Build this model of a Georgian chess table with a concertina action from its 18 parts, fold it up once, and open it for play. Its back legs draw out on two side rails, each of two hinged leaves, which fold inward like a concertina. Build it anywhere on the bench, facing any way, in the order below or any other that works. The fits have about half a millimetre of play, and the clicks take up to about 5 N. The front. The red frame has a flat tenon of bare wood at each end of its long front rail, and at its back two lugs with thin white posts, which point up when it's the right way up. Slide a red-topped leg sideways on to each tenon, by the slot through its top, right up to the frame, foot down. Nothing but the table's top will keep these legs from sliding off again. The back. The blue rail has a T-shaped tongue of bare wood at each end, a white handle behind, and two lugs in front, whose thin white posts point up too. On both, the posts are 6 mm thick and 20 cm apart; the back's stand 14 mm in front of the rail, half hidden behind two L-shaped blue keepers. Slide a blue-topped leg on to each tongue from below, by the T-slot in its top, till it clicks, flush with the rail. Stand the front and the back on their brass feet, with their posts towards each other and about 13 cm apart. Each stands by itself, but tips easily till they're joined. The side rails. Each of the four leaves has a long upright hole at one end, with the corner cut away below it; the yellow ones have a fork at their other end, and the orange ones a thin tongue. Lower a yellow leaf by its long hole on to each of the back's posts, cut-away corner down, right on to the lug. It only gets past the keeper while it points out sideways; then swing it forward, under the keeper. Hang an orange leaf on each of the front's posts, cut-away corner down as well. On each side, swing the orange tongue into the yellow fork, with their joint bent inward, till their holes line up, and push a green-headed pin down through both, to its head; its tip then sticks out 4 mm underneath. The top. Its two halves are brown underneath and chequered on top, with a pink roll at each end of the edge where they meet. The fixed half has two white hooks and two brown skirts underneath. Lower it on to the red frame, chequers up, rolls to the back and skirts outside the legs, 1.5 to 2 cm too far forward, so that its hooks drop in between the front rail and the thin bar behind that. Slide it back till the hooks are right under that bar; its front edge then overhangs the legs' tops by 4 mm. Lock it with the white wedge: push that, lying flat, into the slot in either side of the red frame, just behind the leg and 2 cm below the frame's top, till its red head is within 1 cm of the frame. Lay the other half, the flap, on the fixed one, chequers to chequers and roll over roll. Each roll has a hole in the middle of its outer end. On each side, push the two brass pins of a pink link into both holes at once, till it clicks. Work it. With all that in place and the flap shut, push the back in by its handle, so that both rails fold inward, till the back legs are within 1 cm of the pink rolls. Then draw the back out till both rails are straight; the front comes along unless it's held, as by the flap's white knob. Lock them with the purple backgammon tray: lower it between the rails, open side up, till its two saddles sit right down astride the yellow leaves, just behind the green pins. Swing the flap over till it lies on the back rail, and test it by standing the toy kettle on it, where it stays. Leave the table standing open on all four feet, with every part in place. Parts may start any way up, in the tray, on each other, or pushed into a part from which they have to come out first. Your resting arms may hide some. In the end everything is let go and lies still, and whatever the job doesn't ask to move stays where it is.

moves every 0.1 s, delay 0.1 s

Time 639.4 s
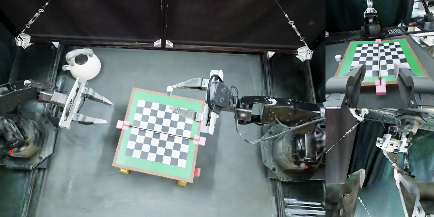C569 R510648317408529527479522405047 L466674314595524477476503403047

R516535499495506489500 L499540495495501503500
R517537498494505488500 L497540496496500503500
R517534497494505488500 L496538496496499503500
R518535492494503488500 L496538497496498504500
R520536489493501487500 L495539498497497504500
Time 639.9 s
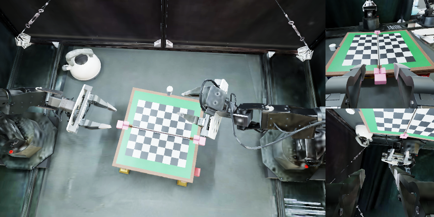C569 R516663318418547533472516405047 L467686314595522477476503403047

R519535487493500487500 L495537497498497504500
R520533485493500487500 L500531495498498504500
R522533482493499486500 L505525492497500504500
R521531482493498487500 L506522491497501504500
R522530481493498487500 L507517491498501504500
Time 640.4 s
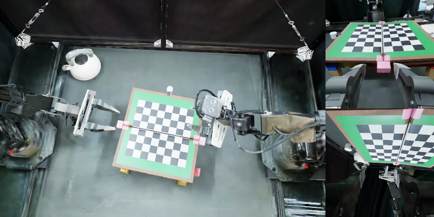C569 R525678313430566528472511405047 L468696315596524482481503402047

R523530479492497487500 L509513492498501503500
R522527479493496487500 L508511491498502503500
R521525479493496488500 L504511493499502503500
R520524480493496489500 L500511494499502503500
R518521481494496491500 L498510494499502503500
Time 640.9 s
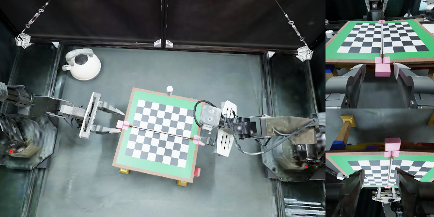C569 R534689306443580517476504403047 L472698314595524482481502402047

R514517485495497493500 L498509494498502503500
R507516489497497495500 L498508494499502503500
R502516493499497497500 L497509493499502503500
R499515495500497498500 L497507494
R499512496 L498505496
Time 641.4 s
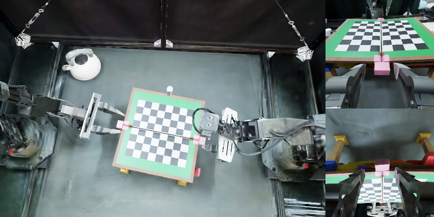C569 R537696301450586511478499403047 L472699314595525482480502402047

R499508497 L498504498
R499507498 L498502498
R498507498 L498501498
R497508499 L498501498
R497509499
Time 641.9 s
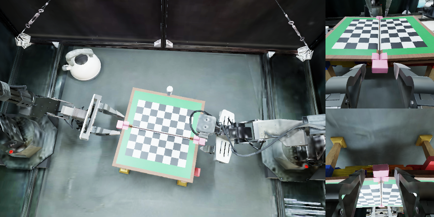C569 R536700301451586510478499402047 L472700313595526481480501402047

R498506499
R500503499
R500501499500499500460 L500500501500500500460
R501501500500499500460 L500499501500500500460
R501501500501499500465 L500500500500500500465
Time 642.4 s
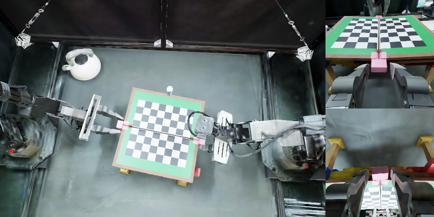C569 R535701300451587509479498402030 L471700313594527480479501402030

R500500500501498501474 L500499501500499500475
R501501500501499500474 L500500501500499500475
R501501500501499500474 L500499501500500500475
hold
hold
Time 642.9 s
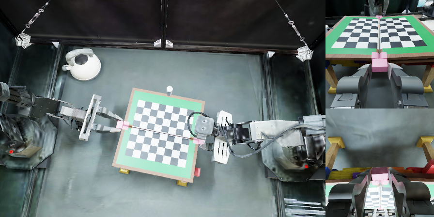C569 R535701300450586509480499402026 L471700313594527481480501402026

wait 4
L501500501501499500490
R500501500502500499490 L502500500503499500490
R499501500504500499490 L502500500504500500490
R499501501504500499490 L503500499505500500490
R497500501504500499490 L503500499505500500490
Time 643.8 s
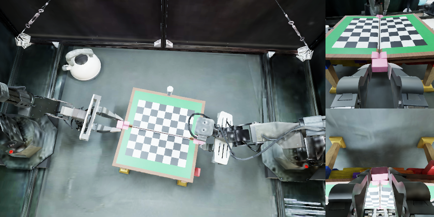C569 R536701300451586512480502402026 L471701313594528482480504402026

R497500501504500499490 L503499499505500500490
R495499501505500499490 L502500499503501501490
R494499501505500500490 L502500499
R495499501 L502499499
R495499501 L503499499
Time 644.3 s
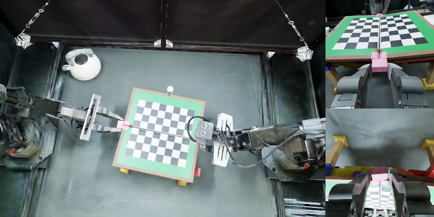C569 R536701301452586517480508402026 L472701313594529483480508402026

R496500500 L502499499
R495499500 L502499498
R495499501 L502499499
R495500501 L502499499
R495500500 L503499499
R495499500 L502499499
R495499501 L502499499
R495499501 L502499499
R495499501 L502499499
R496500501 L502499499
R495499501 L502499499
R495499501 L502499499
R495499501 L502499499
R498500500 L501500500
R500501500 L499501500
R500500500500500500514 L499500500500500500514
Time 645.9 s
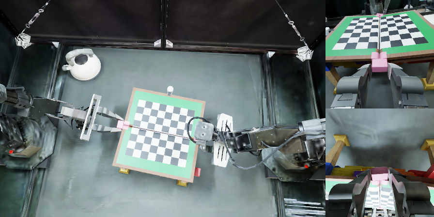C569 R536701301452586518480509402026 L472701313594529483480508402025

R500501500500500500508 L499501500500500501509
R499500500500500500507 L499501500500500501507
R498499500
R498498500
R498498499
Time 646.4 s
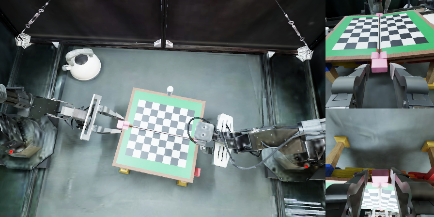C569 R536702301453586518480509402034 L472701313594530483480509402034

R502491498 L490497502
R506483496 L481495503
R511473494 L476492506498500500500
R514467493 L475490505496502501500
R508474494 L484489506493505503500
R502485496 L493490506492508505500
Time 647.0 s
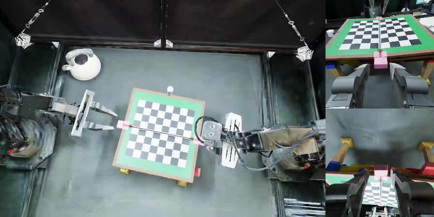C569 R541695299453587519479510403034 L465696315594529480478505403034

R497492498 L500491509492510507500
R496494498 L502492513493510509500
R495494498 L499495519494507513511
R496495498 L495499523495506515511
R497496498 L490502529497503518507
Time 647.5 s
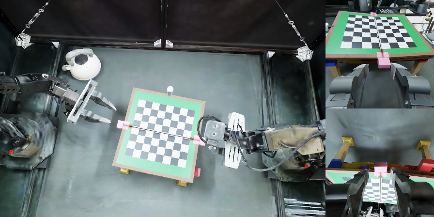C569 R542693299453586518479509403034 L465693319585539464467488407041

R498498500 L487503534498501520500
R498498500 L483505538499497521500
L481506540500495521500
L486505528501496514500
L485504529502495513500
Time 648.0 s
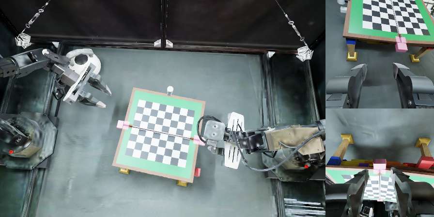C569 R541692299452586518480509403034 L459694333571561465474476406044

L482503533502493515500
L485502529501494512500
L483501530502493512500
L480501533503491514500
L482501530502492512500
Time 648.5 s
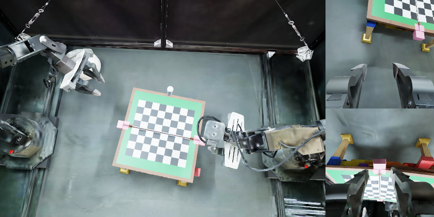C569 R541692299452586518480509403034 L453695345560575472487475404044

L481499531503491511500
L478499533503489512500
L481499530504490510500
L479497531504490511500
L476495533505489512500
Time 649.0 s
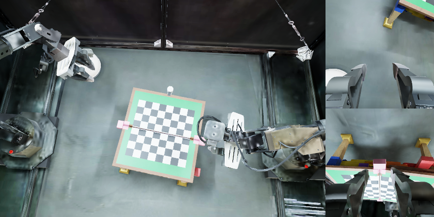C569 R541692298452586518480509403034 L445695357549586484505479402044

L479495530504490510500
L478495530505489509500
L477495528504489509500
L478494528505489508500
L485495520504493505500
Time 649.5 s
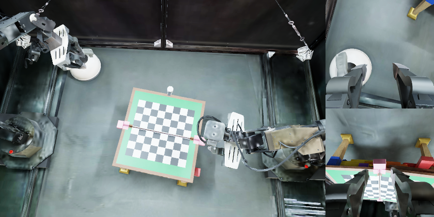C569 R541692299452586518480509402034 L436693369537593496523487404044

L488496517503494504500
L488496516503494504500
L487496516503494504500
L489496514503495504500
L491497512502495503500
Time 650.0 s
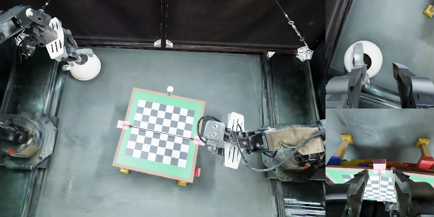C569 R541692298452586518480509402034 L431691375532595503532492406044

L491498511502496502500
L492498511502496502500
L492498511502496502500
L492498510502496502500
L494498508501498502500
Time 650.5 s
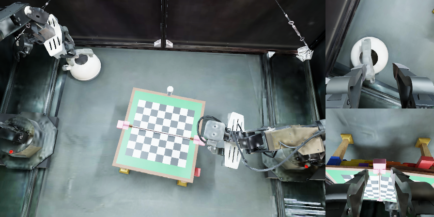C569 R541692298452586518480509402034 L429690378528596506537495407044

L496499507
L498499506
L498499505
L498499504
L498499504
L499500504
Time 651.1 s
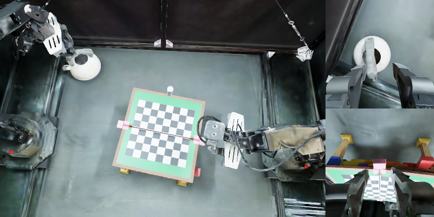C569 R541692299452586518480509402034 L428690379527596507538496407044

L499500503
hold
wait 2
L496509505502498501500
L494517508502496502500
L492522508502495503500
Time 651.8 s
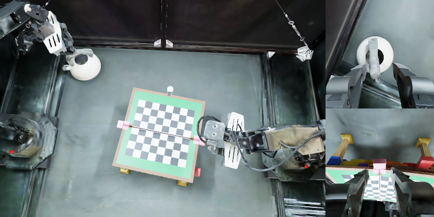C569 R541692299452586518480509402034 L427691381526596510539498408044

L494519503500496502500
L497518499
L499518497
L500517497
L501515496
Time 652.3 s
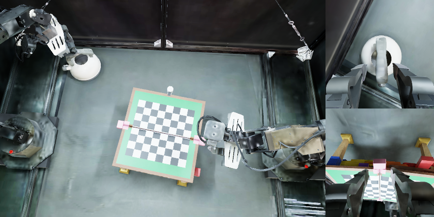C569 R541692299452586518480509402034 L426697384524596513544501410044

L501511496
L501511495
L502512495
L502513494
L502512494
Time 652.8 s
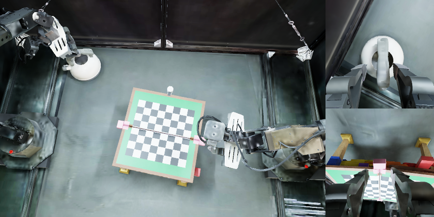C569 R541692299452586518480509402034 L426700385524596513544501410044

L502509494
L502507493
L502505493499502501460
L502505493499502501460
L501505493498501501468
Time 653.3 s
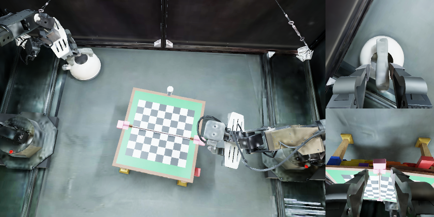C569 R541692299452586518480509402034 L426702385524596513545501411027

L501505494498501501478
L501504494499501500478
L501504495499501500478
L501504495
L501503496
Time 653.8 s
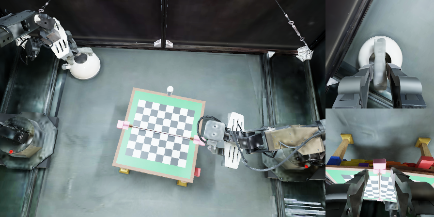C569 R541692299452586518480509402034 L426702385524596514544502410023

L501503496
L501504496
L501504496
L501503496
L501503496
L501503496
L501503496
L501503496
L501503496
L501503496
L501503496
L501502497
L501502497
L501502497
L501493497
L501484497
L511471499499503500490
L522458505502504499490
L538450509506507498490
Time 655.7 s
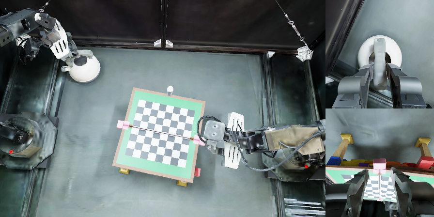C569 R541692299452586518480509402034 L428699382523597508542498409023

L548449508507509497490
L554450505507510496490
L555453501506510496490
L554454496506510496490
L554454493506509495490
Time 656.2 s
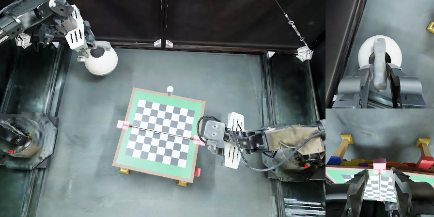C569 R541692299452586518480509402034 L449682380527596509527501404023

L553453488506509495490
L551452485506509495490
L545459483505508495490
L538465484504507496490
L535469485503506496490
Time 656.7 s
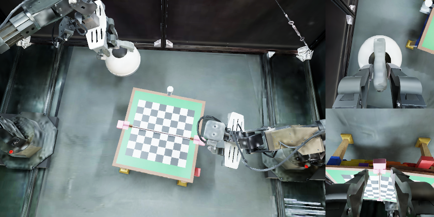C569 R541692299452586518480509402034 L470669370532595508512504401023

L523475492503503497490
L523479489502503497490
L526481486502504498490
L532481480501506498490
L524482486502504498490
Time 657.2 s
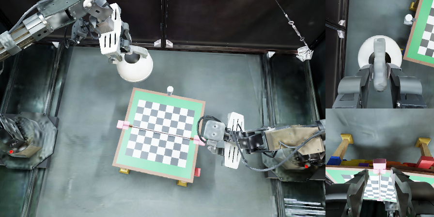C569 R541692299452586518480509402034 L482665362532595504504503400023

L522483486502504498490
L524483483501504498490
L529483477501505498490
L521483482501504498490
L520483482501504498490
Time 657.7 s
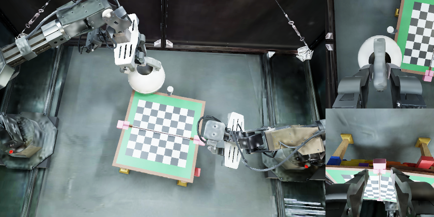C569 R541692299452586518480509402034 L492664351529596500495502400023

L521483480501504498490
L525482474501505498490
L519484481502503497490
L518484480502503497490
L518483478501503497490
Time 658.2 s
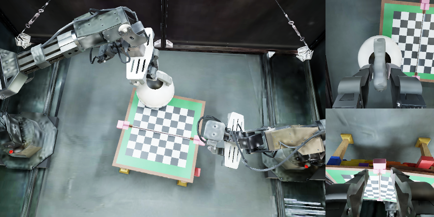C569 R541692299452586518480509402034 L500663340527596497487500401023

L521483473501504498490
L520485469501505498490
L517487472501505498490
L511486483501502497490
L507489495501500496490
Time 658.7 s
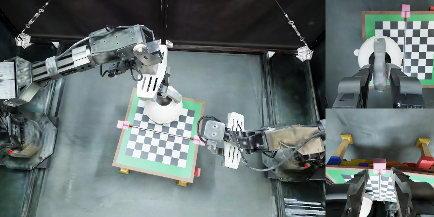C569 R541692299452586518480509402034 L507664326523597494479499402023

L504493501501499496490
L502496504501499496490
L501500504501499496490
L500498504501499496490
L500494505502499496490
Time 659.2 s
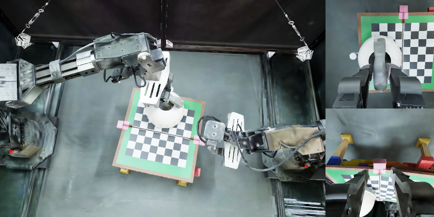C569 R541692299452586518480509402034 L508667325523597494478499402023

L499493504501499496490
L500495504501499497490
L500498504501499497490
L500499504
L501500504
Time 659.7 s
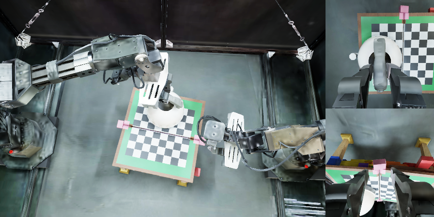C569 R541692299452586518480509402034 L508668324525597494479500402023

L501502505
L501502506
L501502505
L501501505
L501500506
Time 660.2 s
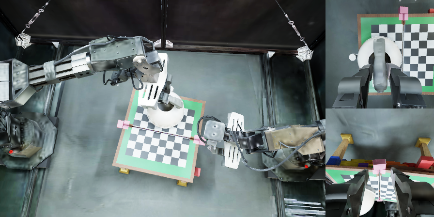C569 R541692299452586518480509402034 L508668324527596494479500402023

L500501506
L501500506
L501500505
L500500506
L500500506
L501500505
L501500505
L500500506
L500501506
L501500505
L500500506
R510492492499498498500 L501500506500499500523
R520482486499496496500 L500500506500499500523
R518482485499496496500 L500499506501499499519
R522482483499495495500 L499486505
R526480483499494494500 L497481505
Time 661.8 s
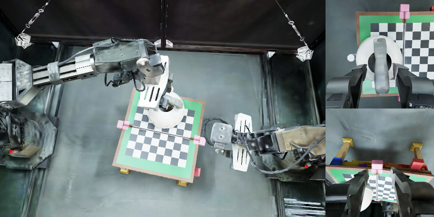C569 R546688295455588516483509402034 L508671324525597494478499402044

R530477480498492494500 L496476505
R523482485498494495500 L497476504501499497500
R524483486498494495500 L493467497501501496500
R529482486498493494500 L488459489501503496500
R524485487499493495500 L489462488501503496500
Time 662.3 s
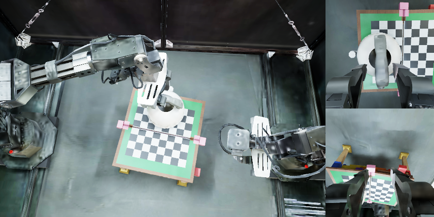C569 R558680289462592510491507401034 L506667324523597494478499402044

R513492492500496497500 L487466479501504495500
R504497496 L485470471501506495500
R500498498 L481471466502507495500
R500498498 L478475465501508496500
R500498498 L476477466501508496500
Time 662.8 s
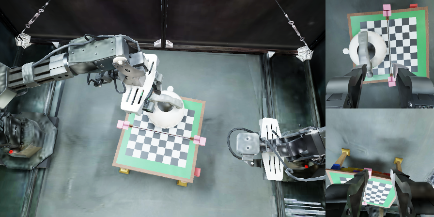C569 R562678287464593508495507400034 L499656315527596493471502404044

L475479468501507497500
L473481468501508497500
L471483468501508497500
L471483469501508497500
L470484471501508497500
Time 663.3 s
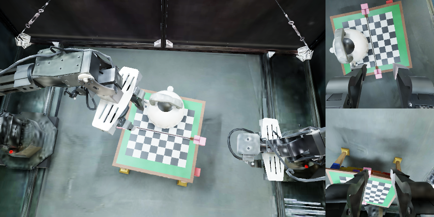C569 R562677287464593508496507400034 L488650301529595491460504408044

L468487472501508497500
L468488474500507497500
L466490475500508497500
L465492476500508498500
L466493477501508498500
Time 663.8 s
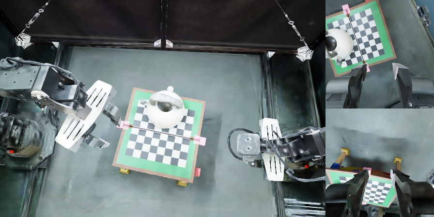C569 R562677287464593508496507400034 L474645290531594488449506414044

L465495479501508497500
L467497482500508498500
L470498485500507498500
L477499488500505499500
L486501492500503500500
